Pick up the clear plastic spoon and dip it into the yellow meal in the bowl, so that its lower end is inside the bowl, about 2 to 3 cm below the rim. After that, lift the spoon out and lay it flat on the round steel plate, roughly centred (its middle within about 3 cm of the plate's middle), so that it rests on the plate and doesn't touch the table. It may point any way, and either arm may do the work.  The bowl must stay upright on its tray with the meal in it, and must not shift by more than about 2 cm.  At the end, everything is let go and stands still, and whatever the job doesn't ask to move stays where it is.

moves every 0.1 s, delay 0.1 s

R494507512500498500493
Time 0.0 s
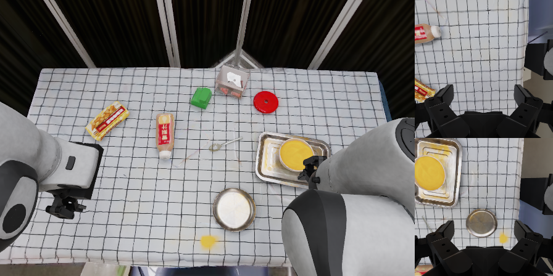C568 R560640270498600498497498400085e556552154 L439639276500600498492498400085e431553159

R488513524500496500493
R487514525500496500500
R483520531499494500494
R481523537498494500494
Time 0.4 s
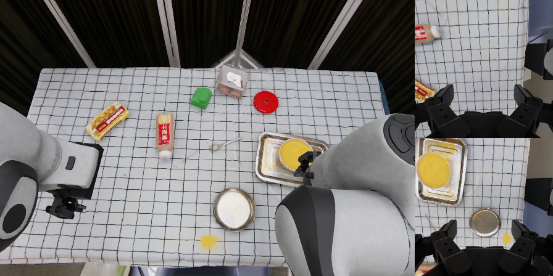C568 R558641274499600500500500400077e557550157 L439639276500600498492498400085e431553159

R479526542498493501500
R482522536498494501500
R481523538498494501493
R480524540498493501493
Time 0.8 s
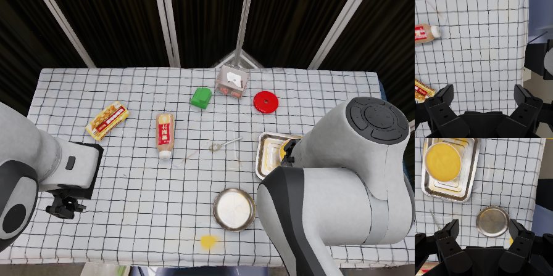C568 R553647284500600500506500400069e557546170 L439639276500600498492498400085e431553159

R478525544498493501500
R481522537498494501500
R480525538498494501494
R480526540499493501494
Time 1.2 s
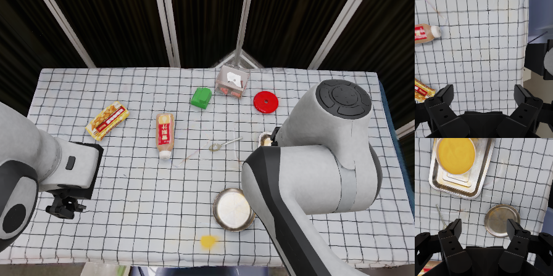C568 R549652293501600500511500401064e557545182 L439639276500600498492498400085e431553159

R479528543499492501500
R482525536499493501500
R482527537499493501493
R482530539499493501493
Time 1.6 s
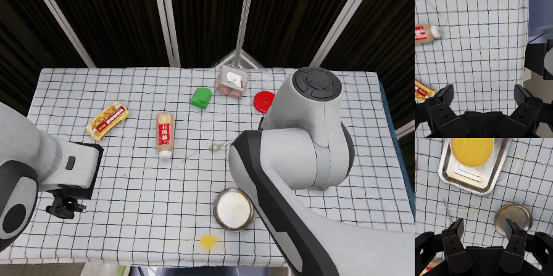C568 R543658303500600500517500401056e556545196 L439639276500600498492498400085e431553159

R481532542499492500500
R484528535499494500500
R484531536499493500494
R485534537499493499494
